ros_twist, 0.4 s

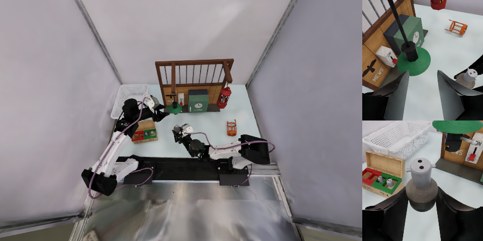R 190 55 216, 83 56 4, 56 -83 -5, 40. L 256 113 329, 48 -87 -15, -88 -46 -11, 46. Camera -180 7 961, 50 2 -86, 1 -100 -2

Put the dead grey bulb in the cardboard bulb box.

right_twist: {linear: {x: -0.003, y: 0.001, z: 0.000}, angular: {x: 0.01, y: 0.01, z: 0.01}}
right_gripper: {position: 0.000}
left_twist: {linear: {x: -0.096, y: -0.017, z: -0.010}, angular: {x: 0.82, y: 0.32, z: -0.58}}
left_gripper: {position: 0.046}
